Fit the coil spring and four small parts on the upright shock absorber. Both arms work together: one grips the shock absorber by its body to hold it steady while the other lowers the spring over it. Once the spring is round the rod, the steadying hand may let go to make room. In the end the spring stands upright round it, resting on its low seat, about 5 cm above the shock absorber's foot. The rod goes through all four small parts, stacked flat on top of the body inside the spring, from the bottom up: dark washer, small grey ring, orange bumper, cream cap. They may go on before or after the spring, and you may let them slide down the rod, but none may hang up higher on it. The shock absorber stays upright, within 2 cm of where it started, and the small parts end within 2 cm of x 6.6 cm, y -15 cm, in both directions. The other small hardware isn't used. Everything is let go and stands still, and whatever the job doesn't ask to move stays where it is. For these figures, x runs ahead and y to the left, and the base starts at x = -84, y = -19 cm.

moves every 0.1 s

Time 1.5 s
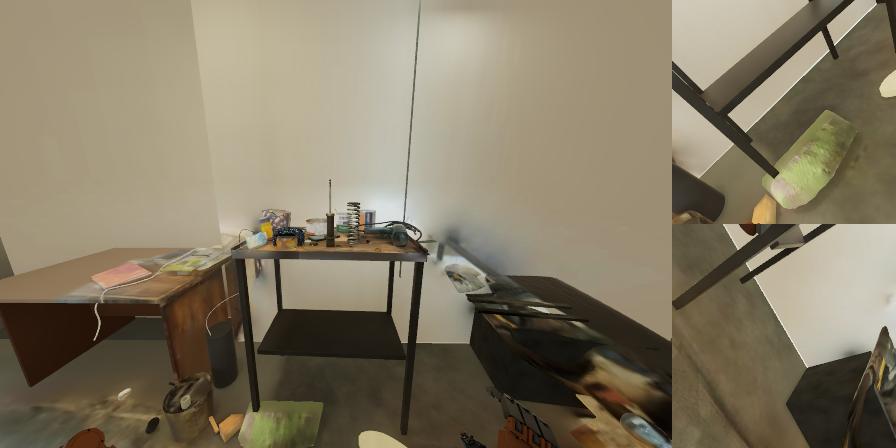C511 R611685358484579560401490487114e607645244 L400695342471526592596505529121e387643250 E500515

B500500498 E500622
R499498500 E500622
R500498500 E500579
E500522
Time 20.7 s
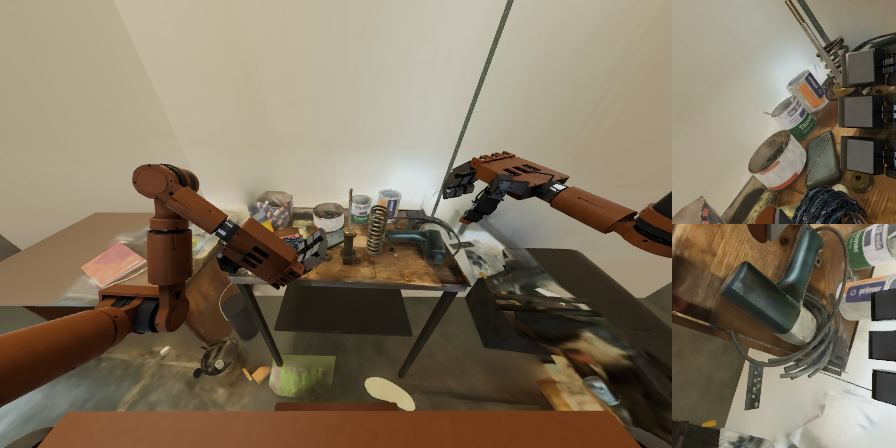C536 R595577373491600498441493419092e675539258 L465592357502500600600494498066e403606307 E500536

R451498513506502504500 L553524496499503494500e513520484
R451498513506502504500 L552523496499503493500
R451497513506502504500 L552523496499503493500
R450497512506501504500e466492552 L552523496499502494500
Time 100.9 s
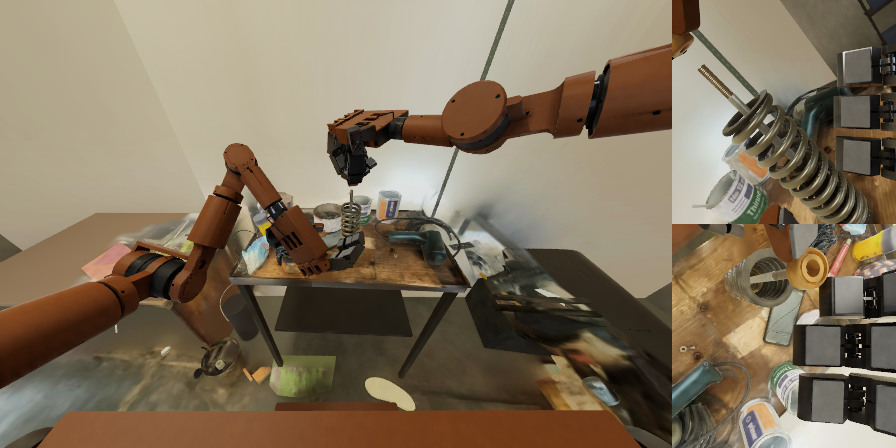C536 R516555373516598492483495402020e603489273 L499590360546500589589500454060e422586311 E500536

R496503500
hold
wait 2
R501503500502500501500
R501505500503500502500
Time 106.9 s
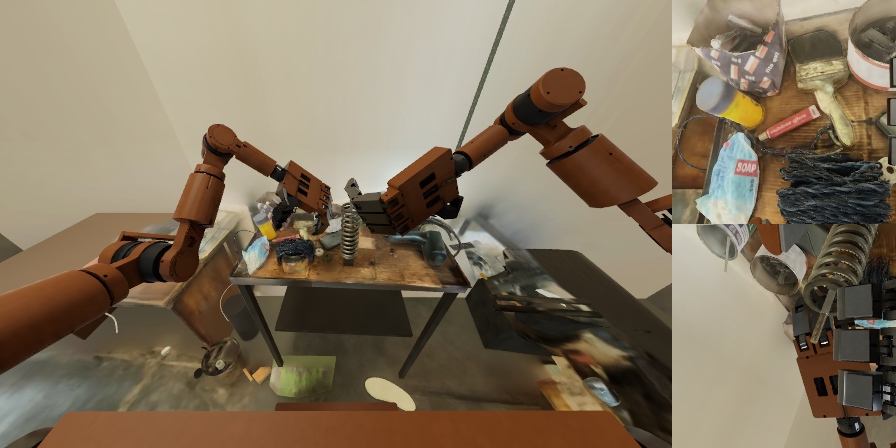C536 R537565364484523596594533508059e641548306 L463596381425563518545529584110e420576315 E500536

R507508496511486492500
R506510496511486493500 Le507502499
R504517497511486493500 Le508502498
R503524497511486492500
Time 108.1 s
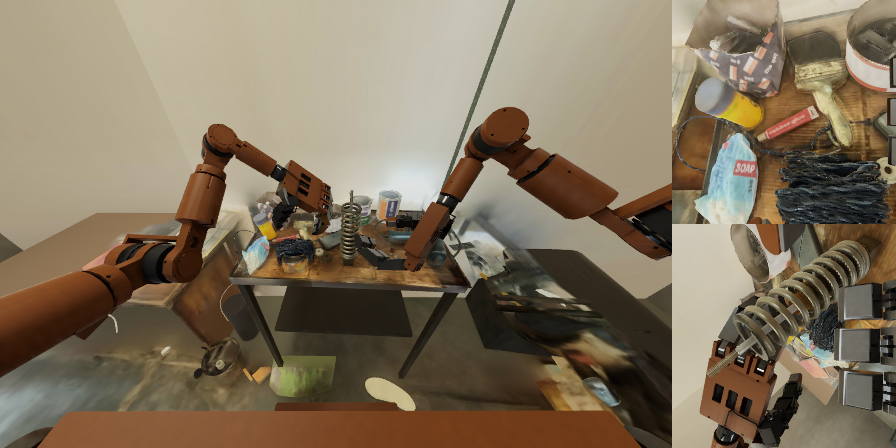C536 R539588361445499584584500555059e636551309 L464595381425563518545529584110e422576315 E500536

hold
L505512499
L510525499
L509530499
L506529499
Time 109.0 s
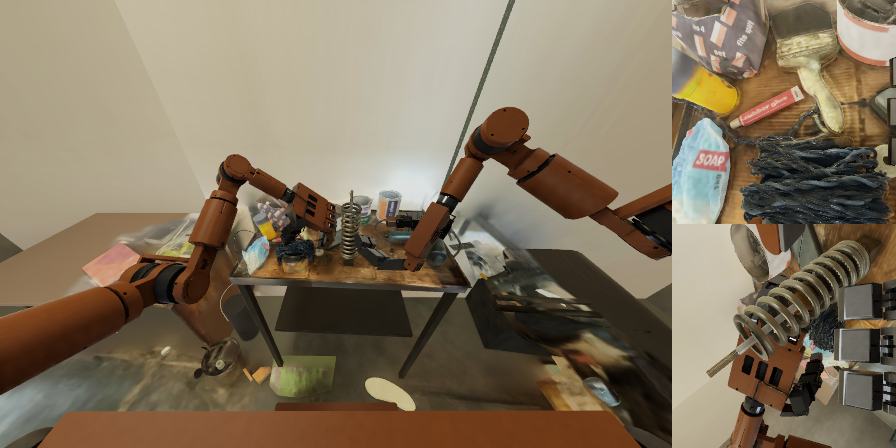C536 R539588361445499584584500555059e636551309 L468613380425563518545530584110e423588311 E500536

hold
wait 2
L500504501
L499507503
L499508502
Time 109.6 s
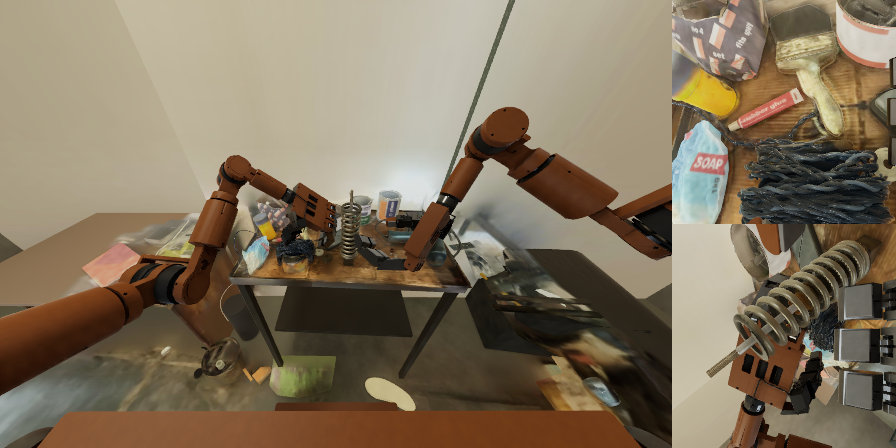C536 R539588361445499584584500555059e636551309 L468614381425563519546529584110e423589311 E500536

L499508501
L500509500
L500508500
L500508500
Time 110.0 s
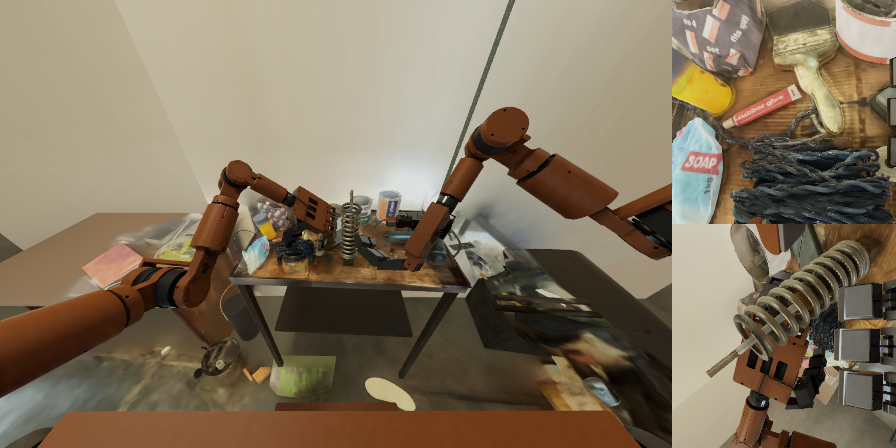C536 R539588361445499584584500555059e636551309 L468616381425564519546528584110e423590310 E500536

L500508500
L500505500
L499502501
L498501498
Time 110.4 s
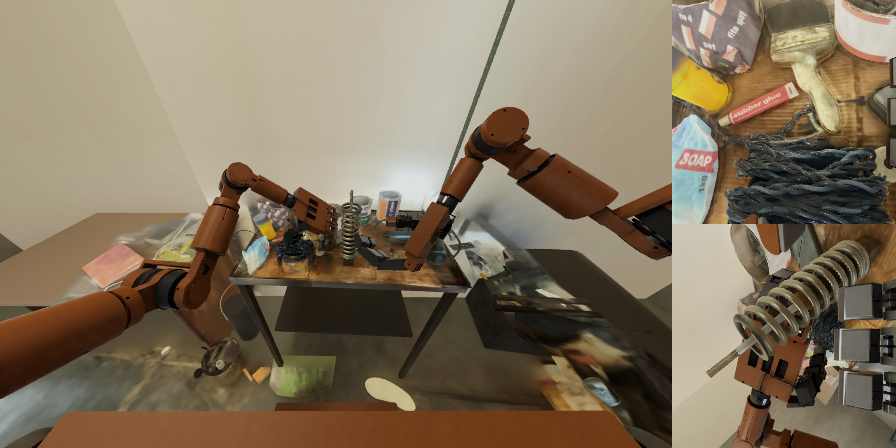C536 R539588361445499584584500555059e636551309 L469617381426565518545528585110e423592310 E500536

L498501495
L497502493
L497502491
L498499492
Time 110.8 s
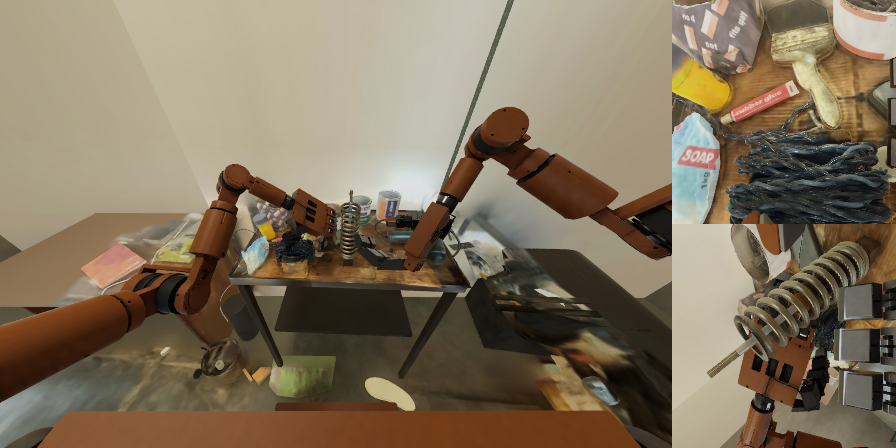C536 R539588361445499584584500555059e636551309 L468617378426564520546527585110e423594309 E500536

L498497493
L499491497
L500486502
L501486509498498499500
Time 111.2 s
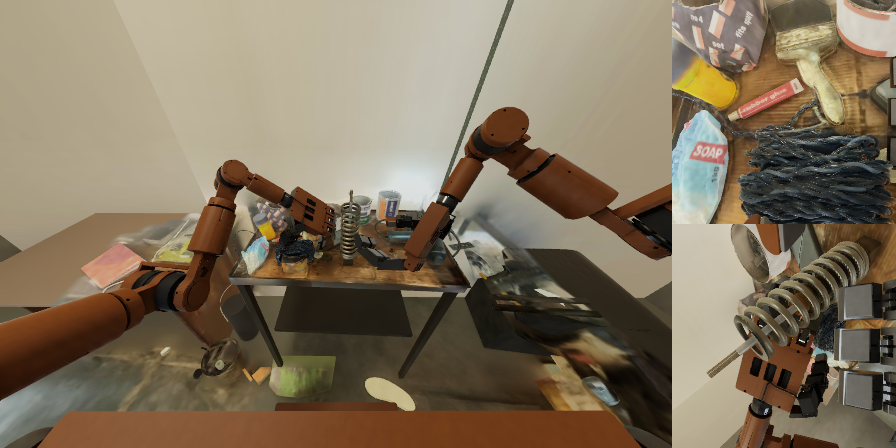C536 R539588361445499584584500555059e636551309 L467614378425564518545529584110e423591310 E500536

L501488513496496499500
L501489515496495499500
L502490515496495499500
L501494508498497500500
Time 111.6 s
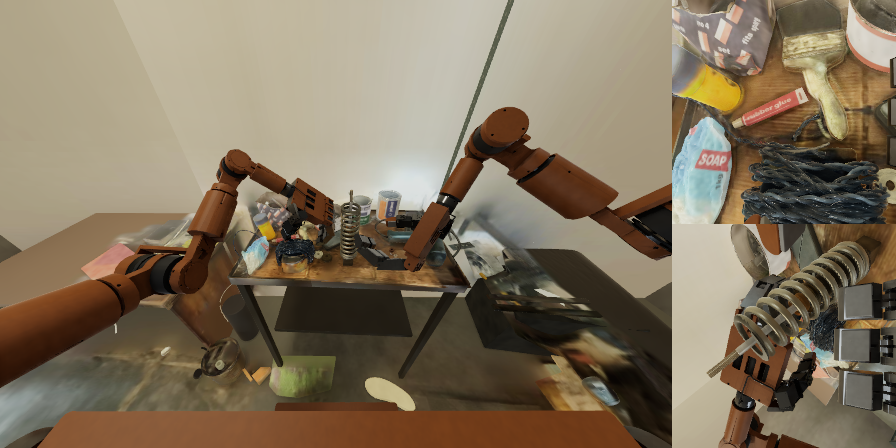C536 R539588361445499584584500555059e636551309 L467611383425565510540534585111e424582313 E500536

L500497502
hold
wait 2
L499506497
L498512494
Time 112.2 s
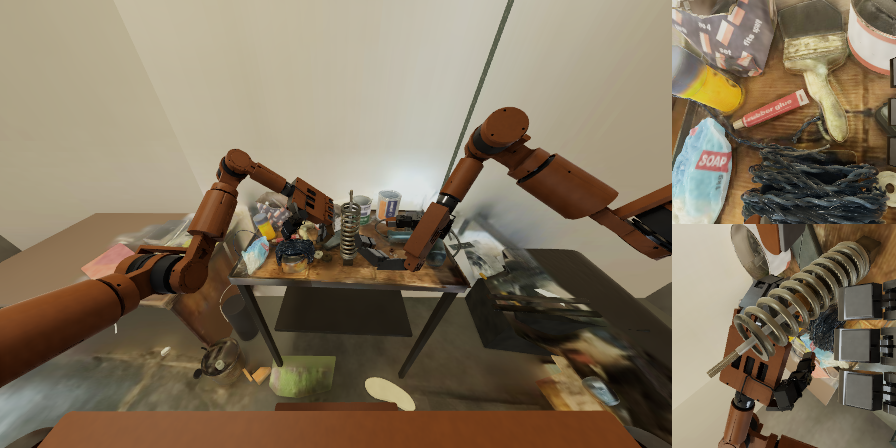C536 R539588361445499584584500555059e636551309 L467611383425565509540534585111e424583313 E500536

L499514496
L500512499
L500511499
L499510498
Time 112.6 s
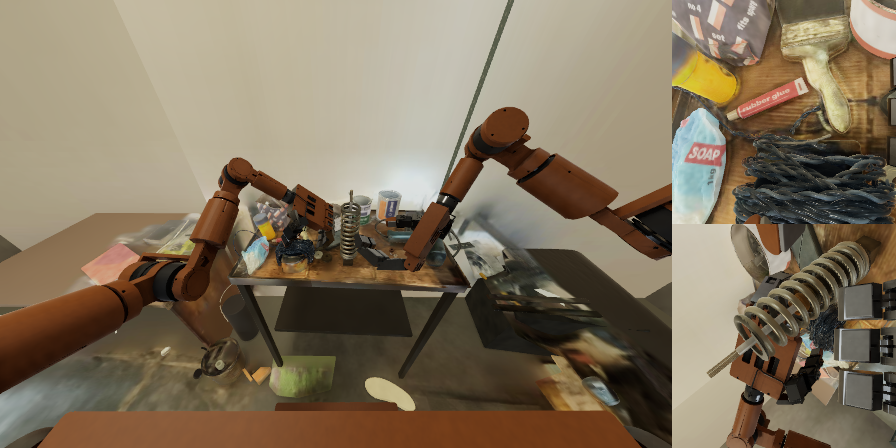C536 R539588361445499584584500555059e636551309 L467617382424565509539534585111e424587311 E500536

L499506495
L499502492
L500500490
L500501489
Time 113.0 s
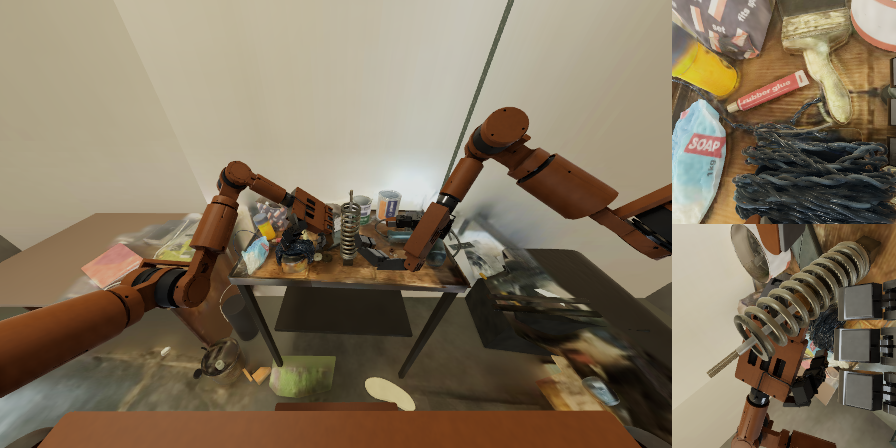C536 R539588361445499584584500555059e636551309 L466617379425565509539534585110e423590310 E500536

L500501487
L499501484
L499500483
L500501483
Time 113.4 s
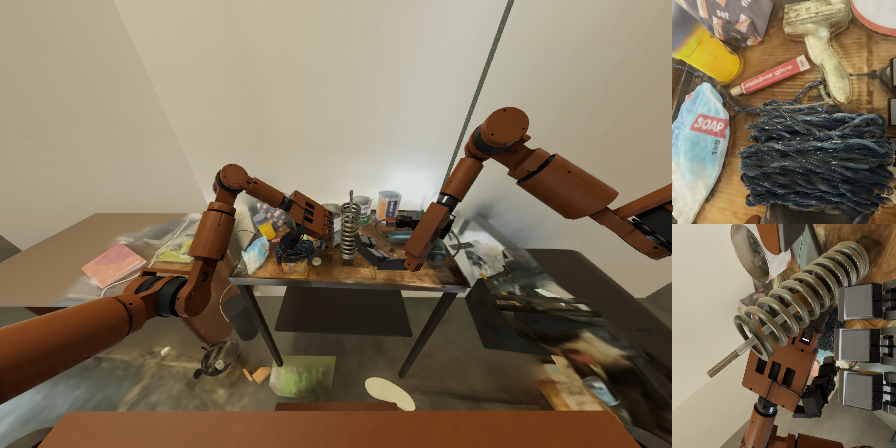C536 R539588361445499584584500555059e636551309 L466617372425565509539534586110e423596308 E500536

L500500484
L499501484
L500501484
L500501483e493510496
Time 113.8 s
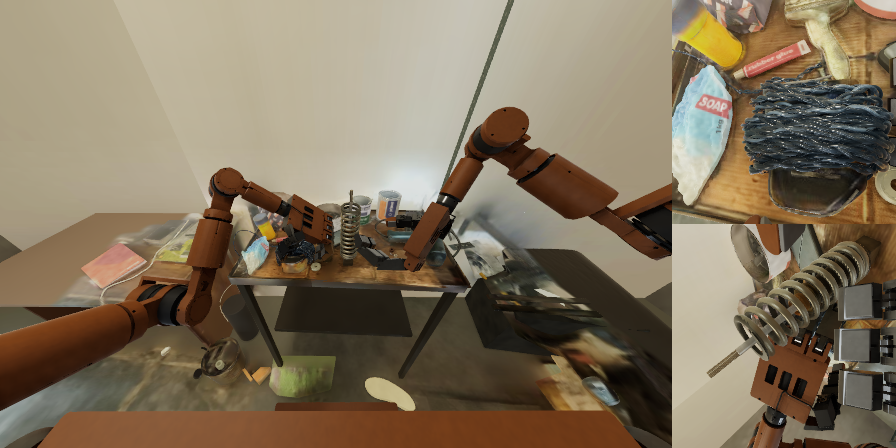C536 R539588361445499584584500555059e636551309 L466617365425565509539534586110e422601305 E500536

L500500483e492509496
L500501484
L500502484
L501501484
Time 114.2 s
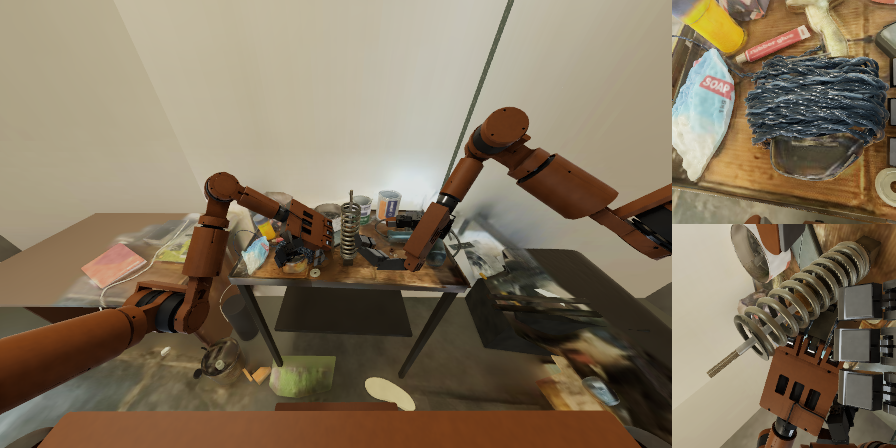C536 R539588361445499584584500555059e636551309 L466618358425565509539534586110e421604304 E500536

L501496487
L500491491
L501485497500500498500
L503481501500501496500
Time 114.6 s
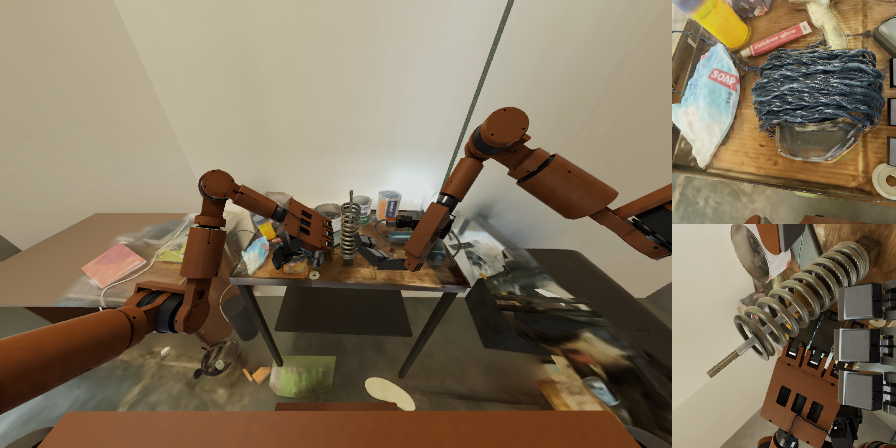C536 R539588361445499584584500555059e636551309 L466614355426566509540533585110e421605303 E500536

L508491501500503490488
L512503500499504484488
L513510499499504481492e493523487
L514509500499503481488e494523486
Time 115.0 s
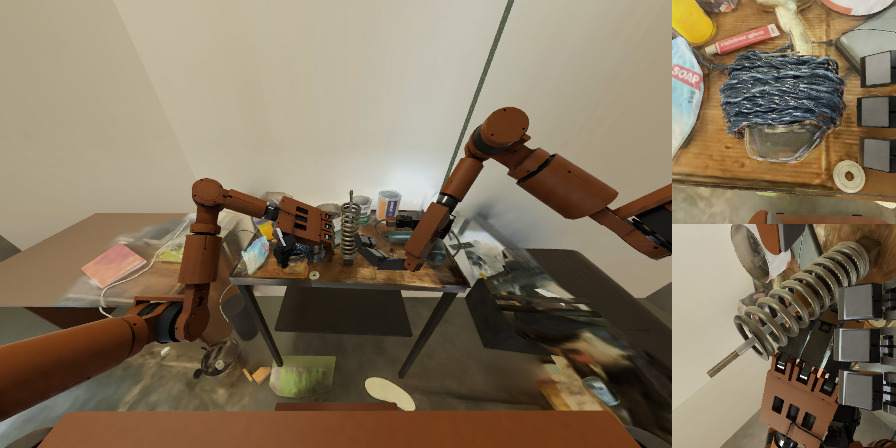C536 R539588361445499584584500555059e636551309 L471614355440579512550525583084e420609301 E500536

L513510500499504481492
L514509500499504480488
L515510499498504481492
L515509499499504481489
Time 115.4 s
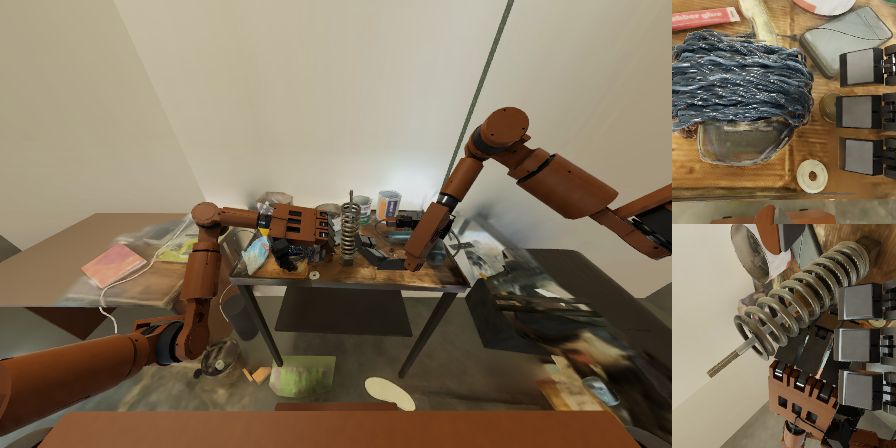C536 R539588361445499584584500555059e636551309 L477618356468594514561508579064e421617294 E500536

L514509500499504481492
L514509500499504481489
L511513501499503486500
L508517501499501492500e495508492
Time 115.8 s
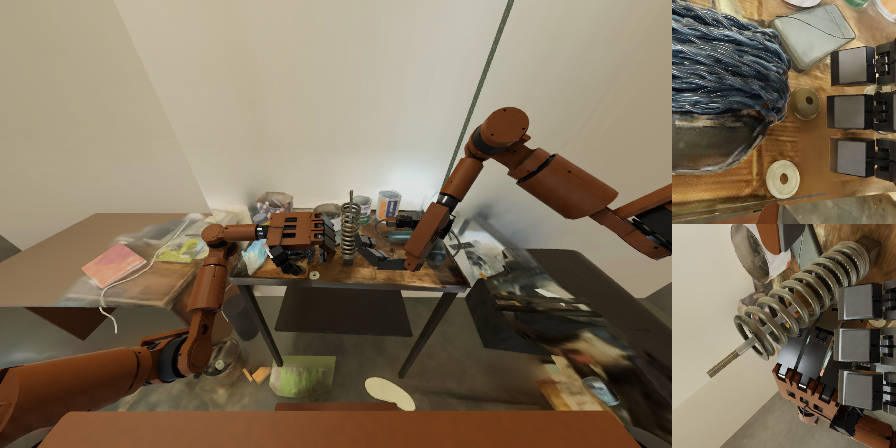C536 R539588361445499584584500555059e636551309 L483623356491599515565494576053e423622289 E500536

L504511501499500497500e494505496
L501504500
hold
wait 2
L504505501500499500500
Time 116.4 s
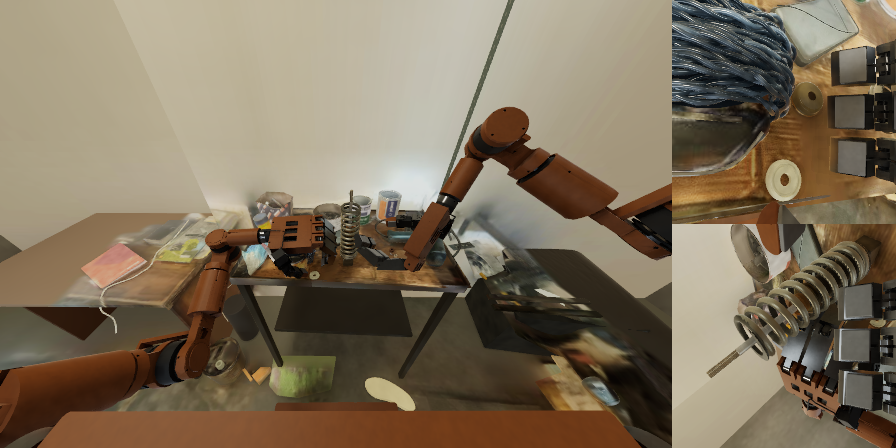C536 R539588361445499584584500555059e636551309 L483625356493599513565494576053e422623288 E500536

L508511501500498500500
L509514501500497500500
L508514501
L505513501500498500500
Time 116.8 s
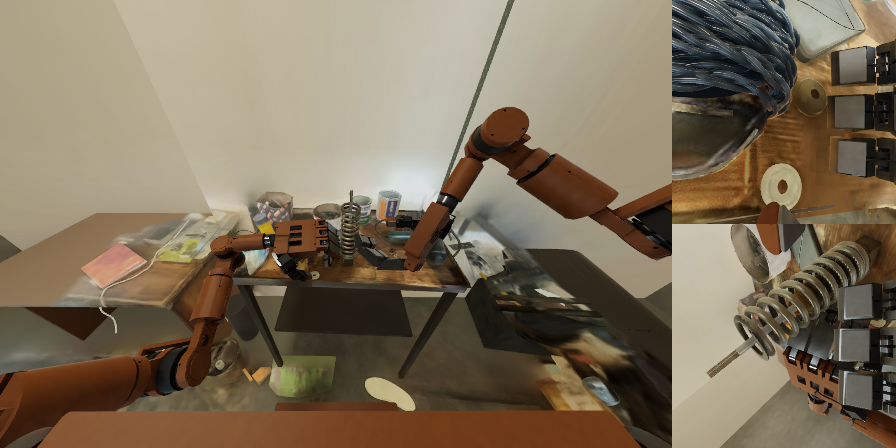C536 R539588361445499584584500555059e636551309 L486630357493599514562493578053e423625285 E500536

L502512500e492506495
L500511499e490505497
L499510500
L500507500500500500492
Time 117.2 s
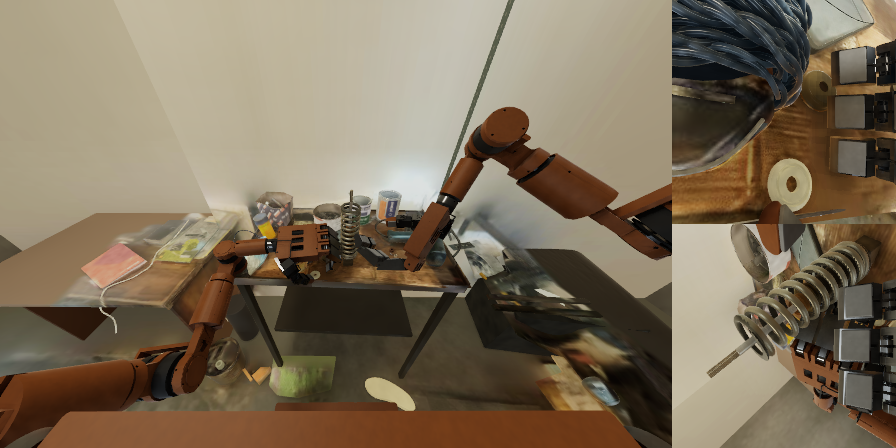C536 R539588361445499584584500555059e636551309 L487634357493599514561493579048e422627283 E500536

L500504500499500500492
L499503500499500500496
L499503501500500500494
L500503501500500500496
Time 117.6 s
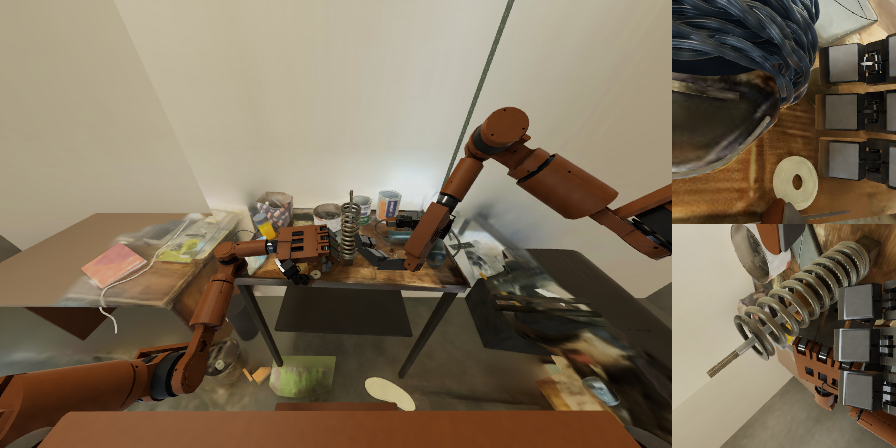C536 R539588361445499584584500555059e636551309 L487635357493599514561493579040e422627283 E500536

L500503500500500500494e493501500
L500502500e492502500
L499501500500500500495
hold
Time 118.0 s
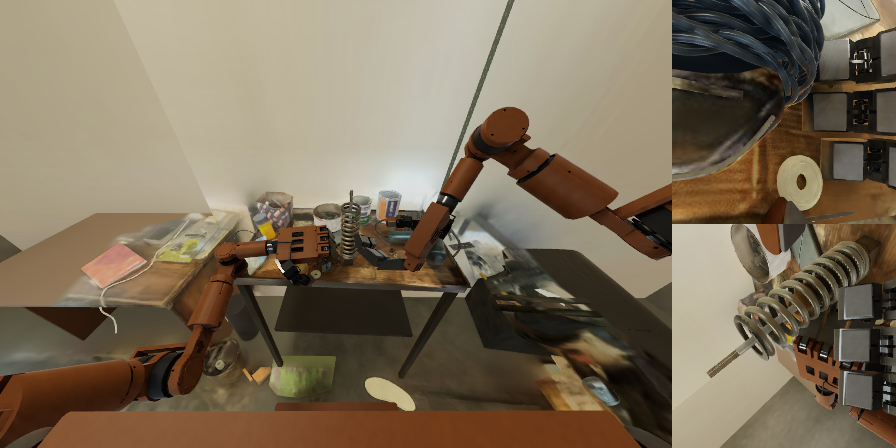C536 R539588361445499584584500555059e636551309 L487636357493599514561493579029e420627283 E500536

hold
L498492497
L495483494
L493476493
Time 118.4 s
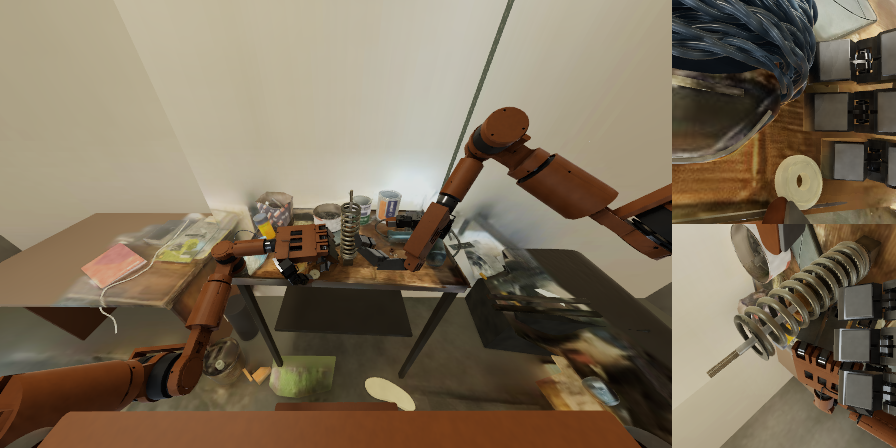C536 R539588361445499584584500555059e636551309 L486632355492599513561495579028e419627283 E500536

L493473492
L495473495
L497475497
L498485499
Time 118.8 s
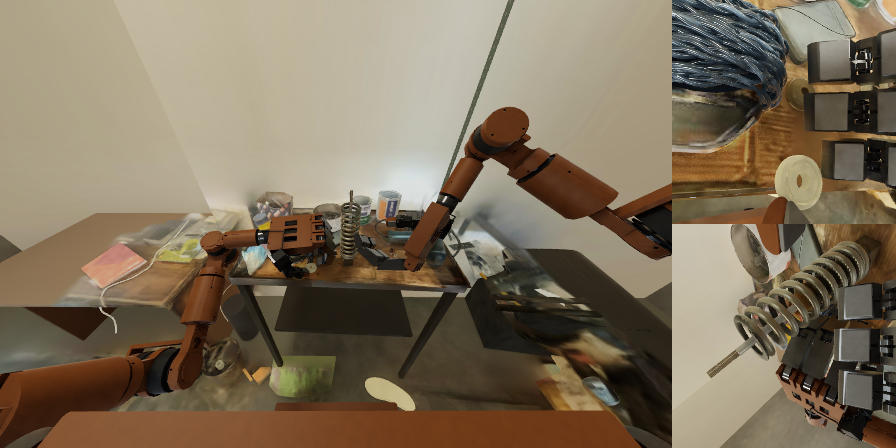C536 R539588361445499584584500555059e636551309 L484622353493599513561494579028e419626285 E500536

L499496500
hold
hold
hold
L496487498500497500500
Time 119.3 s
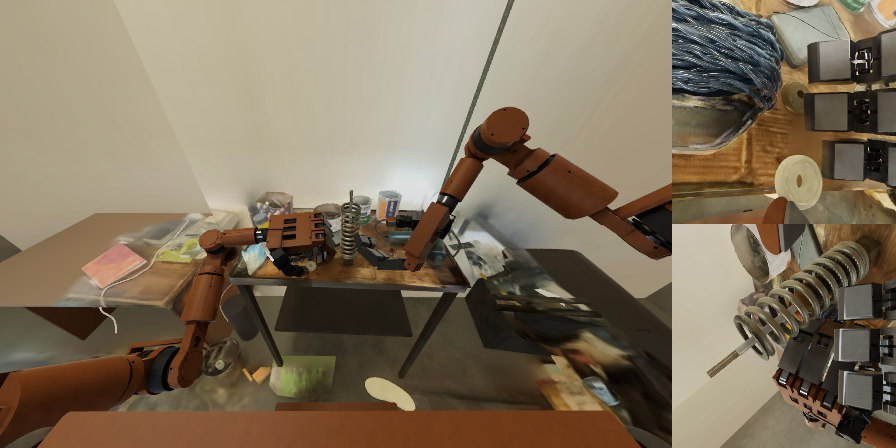C536 R539588361445499584584500555059e636551309 L484620353493599513561494579028e418626286 E500536

L493473495500494500500
L489459494500491500500
L486451493500489500500
L485447494501487500500
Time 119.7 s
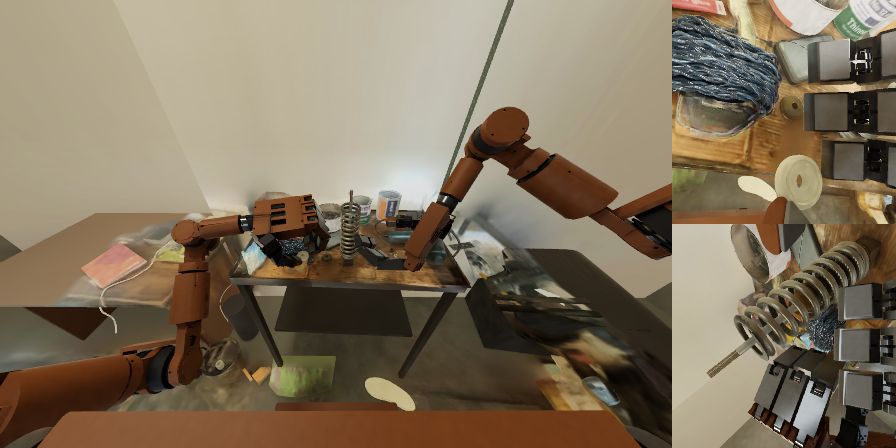C536 R539588361445499584584500555059e636551309 L480605350492599511552495585028e418626286 E500536

L485447494501487500500
L490445497501487500500
L496444500500486500500
L507447507500484500500
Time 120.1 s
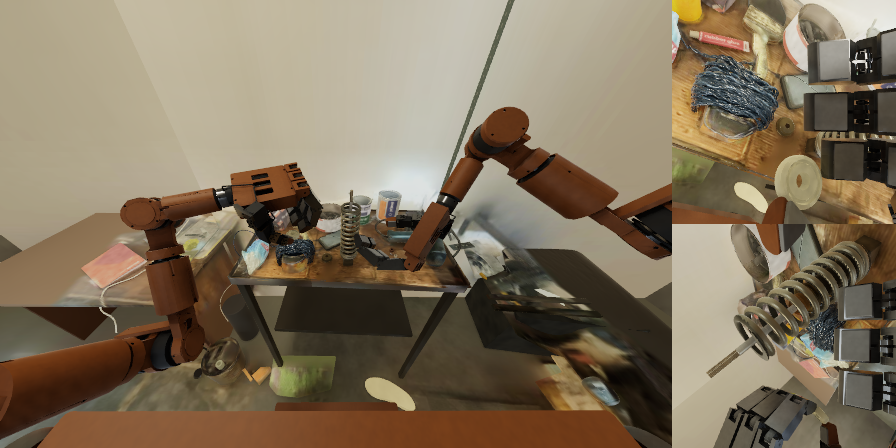C536 R539588361445499583583500555059e636551309 L476580349490599507531496595028e419617295 E500536

L517449512501483500500
L529457518500484500500
L536463523500485501500
L541471525500487501500e523471509
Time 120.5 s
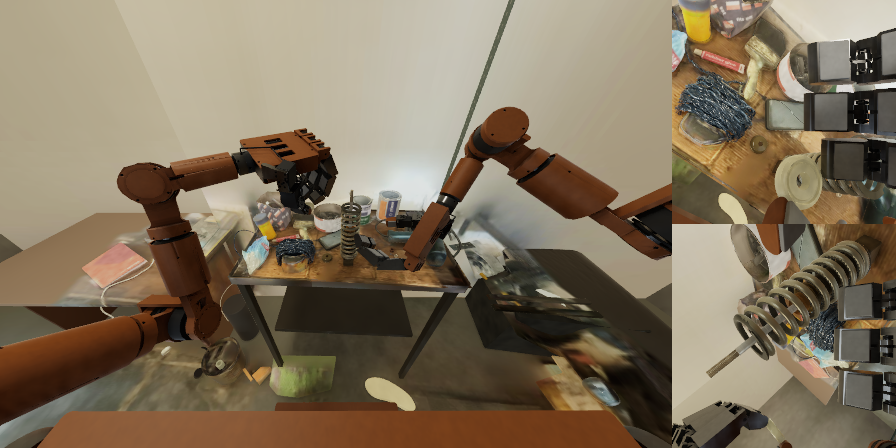C536 R539588361445499584584500555059e636551309 L489563357488599504509497600029e430604301 E500536

L543475526500487500500e523473506
L543478527500487500500
L544477526500488500500
L538485522500491500500
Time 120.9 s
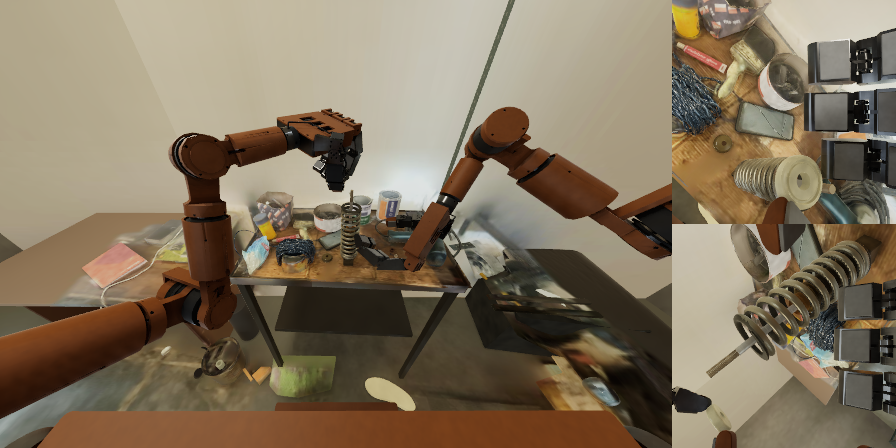C536 R539588361445499584584500555059e636551309 L507554368488599501491498600029e441594302 E500536

L531492518501494500500
L523501514501496500500
L518507511
L510505506
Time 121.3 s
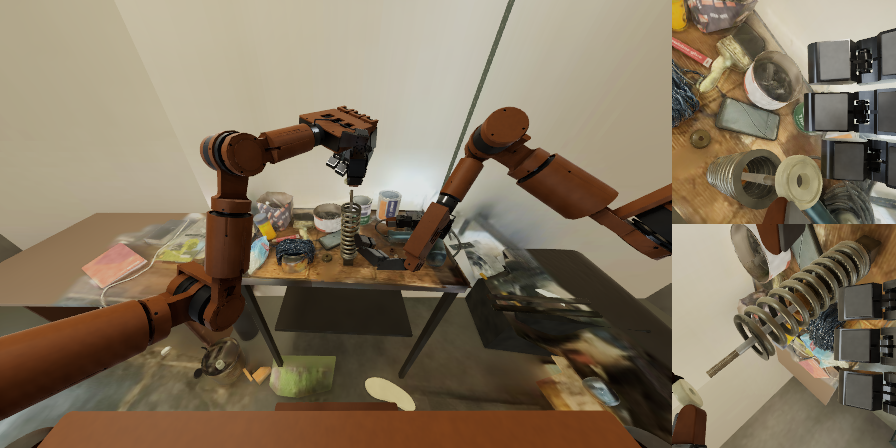C536 R539588361445499584584500555059e636551309 L516555373488599502486497599029e447591300 E500536

L503502501
L500500500
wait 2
L501503500
L502506499
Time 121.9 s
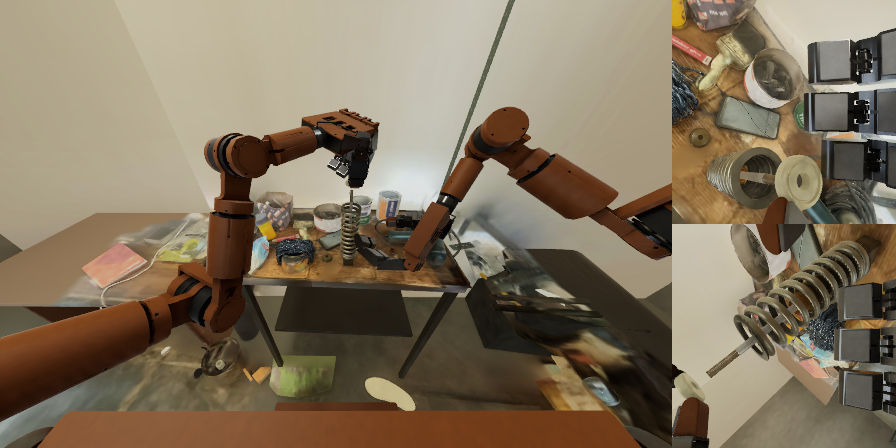C536 R539588361445499584584500555059e636551309 L516556373488599501486497599029e447591299 E500536

L502507499
L502507500
L501504500
hold
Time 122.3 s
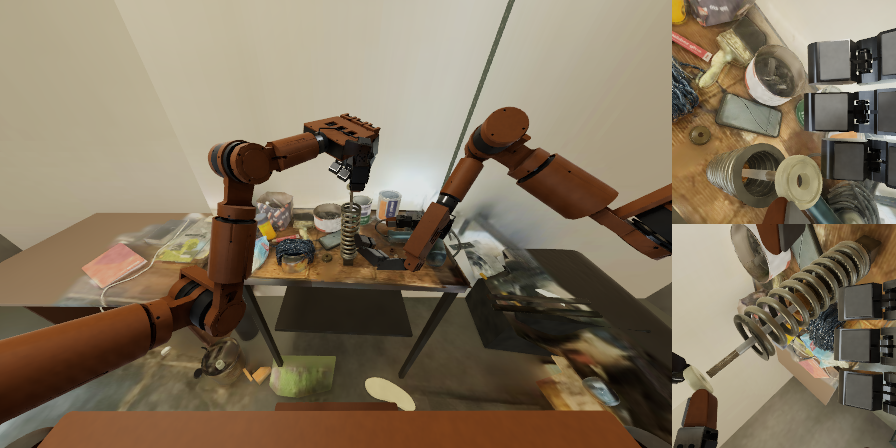C536 R539588361445499584584500555059e636551309 L517558373488599501486497599029e447593298 E500536

hold
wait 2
L499503501
L499505501
L500506500
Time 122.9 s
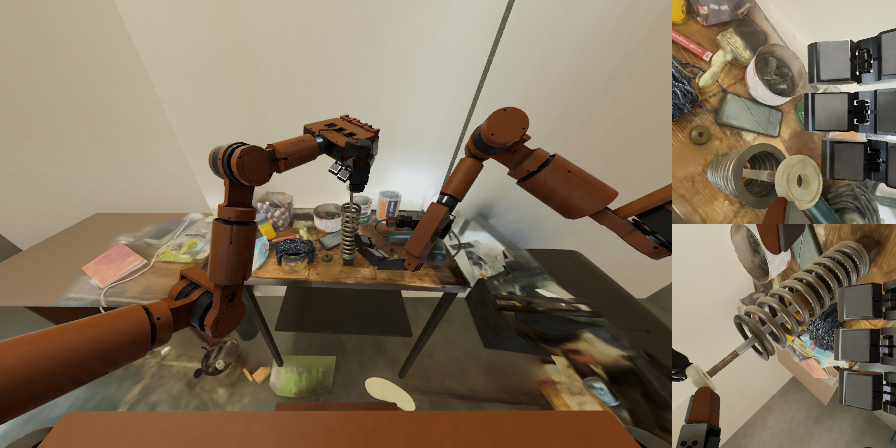C536 R539588361445499584584500555059e636551309 L517559373488599501486497599029e446594298 E500536

L500506500
L500506500
L500505500
L500503500
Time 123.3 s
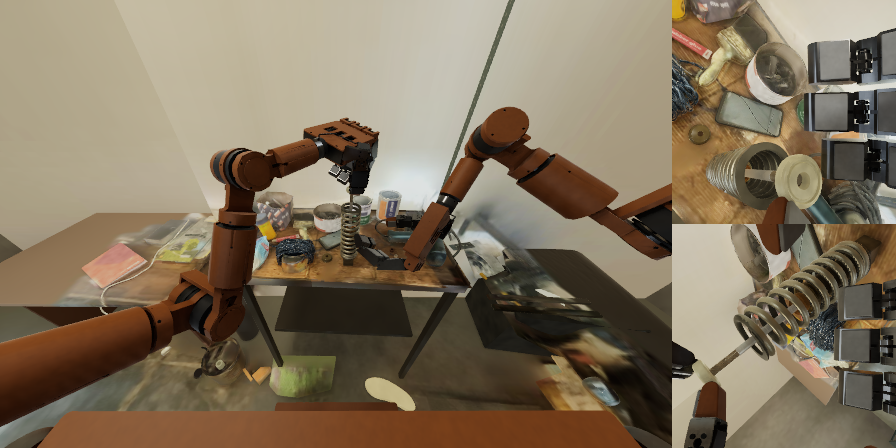C536 R539588361445499584584500555059e636551309 L517561373488599502486497599029e446596297 E500536

hold
hold
hold
L500504500
L500507500
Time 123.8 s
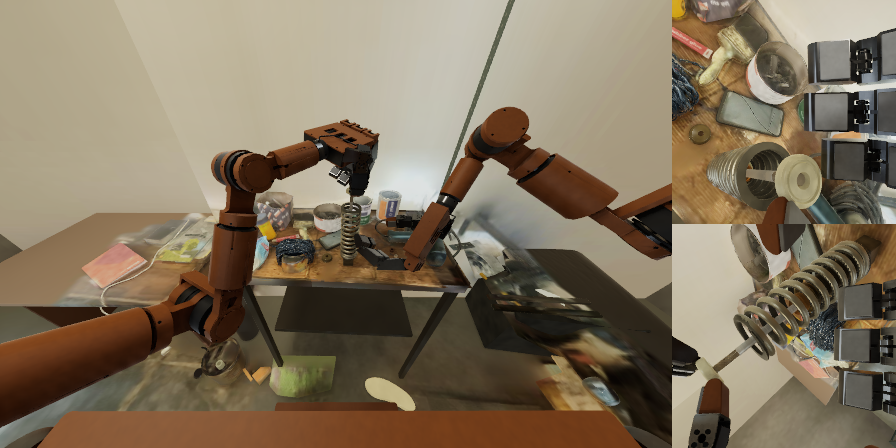C536 R539588361445499584584500555059e636551309 L517562373488599501486497599029e446596297 E500536

L500508500499500500527
L500507501500500500527
L500504501500500500507
hold
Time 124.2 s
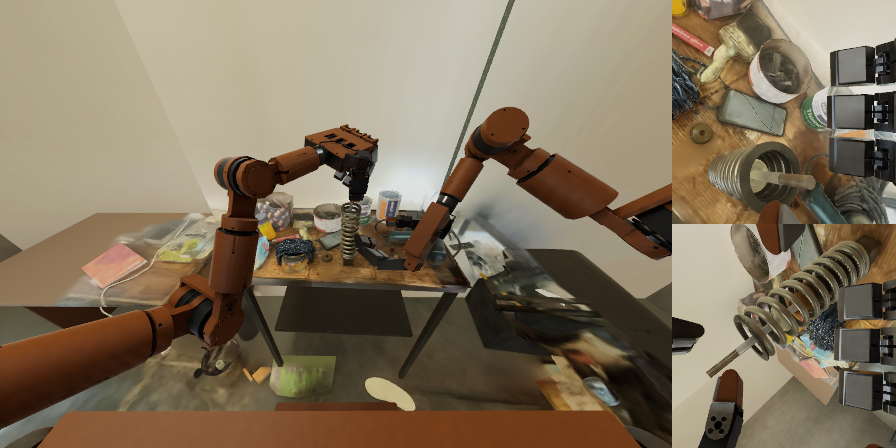C536 R539588361445499584584500555059e636551309 L517565373488599501486497599054e445597297 E500536

L499489500
L500478500
L500470499
L499467499
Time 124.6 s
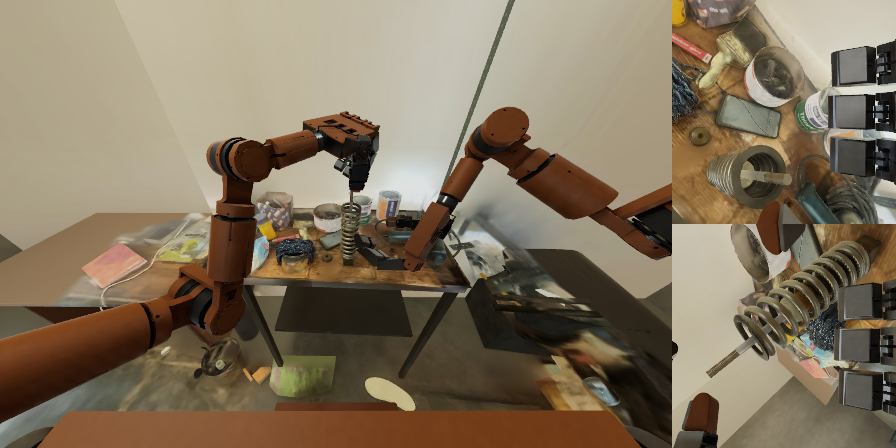C536 R539588361445499584584500555059e637551308 L517555373488599501486497599054e447592299 E500536

R506500496 L488474488
R513500492 L478482478
R516500491 L472490472
R516500490 L468494469
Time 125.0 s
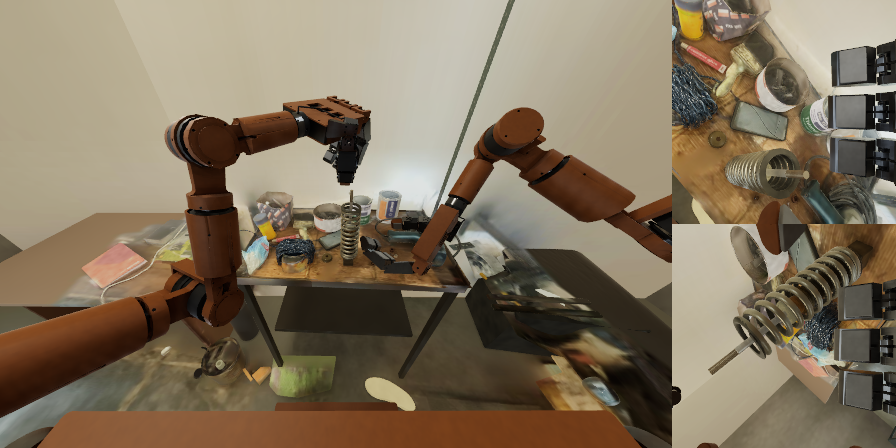C536 R544588358445499583583500555059e642551306 L507548364488599501486497599054e446589301 E500536

R516500490 L475497475
R515500491 L482498482
R508500496 L491499491
R503500499 L497500498
